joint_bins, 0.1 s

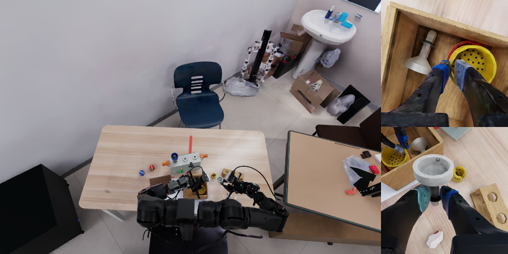R joints -2 74 -39 91 35 31 11, 235 -180 135, 39 68 -62, 87 -50 0, 12. L joints -29 -16 69 86 -29 -8 54, 231 -55 63, 17 -42 -89, -94 -35 -2, 5. Camera -161 -4 1321, 54 1 -84, 4 -100 1

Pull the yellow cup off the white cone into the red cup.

128 128 128 128 128 128 128 0 128 129 128 125 129 127 126 0
